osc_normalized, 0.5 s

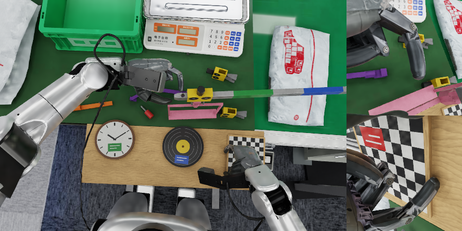R 260 -188 17, -20 0 -98, 98 -1 -20, 58, tips 74 120 120, 70 160 133, 26 100 80, 22 99 84, 8 124 87. L 404 -10 228, -52 -69 -50, -79 61 -2, 30, tips 41 -132 115, 23 -140 147, -11 -109 87, -17 -112 85, -26 -133 88. Camera 209 -22 908, 20 2 -98, 9 -100 0

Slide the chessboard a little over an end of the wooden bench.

[0.003, -0.092, -0.001, 0.000, 0.000, 0.000, -0.11, 0.000, 0.000, 0.000, 0.000, 0.000, 0.000, 0.000, 0.000, 0.000, 0.000, 0.000, 0.000, 0.000, 0.000, 0.000, 0.000, 0.000, 0.000, 0.000, 0.000, 0.000, 0.37, 0.000, 0.000, 0.000, 0.000, 0.000, 0.000, 0.000, 0.000, 0.000, 0.000, 0.000, 0.000, 0.000, 0.000, 0.000]
